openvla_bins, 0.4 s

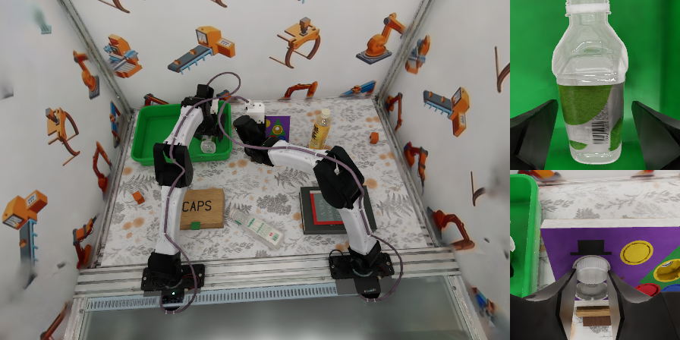R -1 -154 1048, 2 -62 79, 100 0 -3, 31. L -188 -136 1160, 3 16 99, 99 9 -4, 81. Camera 950, -2 -52 -85

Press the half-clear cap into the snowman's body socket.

128 128 129 126 129 126 72 128 128 128 128 128 128 217
